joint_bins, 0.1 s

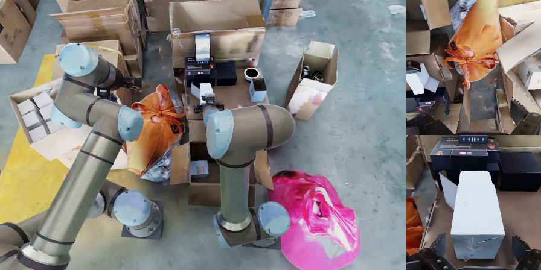R joints 105 -65 131 -204 -95 185, 554 12 404, 74 10 -67, 14 -99 0, 88. L joints 72 -127 113 -105 -82 -16, 374 307 732, 49 0 -87, 0 100 -1, 88. Camera -178 -3 1403, 49 2 -87, 7 -100 1

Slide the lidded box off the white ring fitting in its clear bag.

128 130 129 122 128 128 254 128 128 128 128 128 128 255
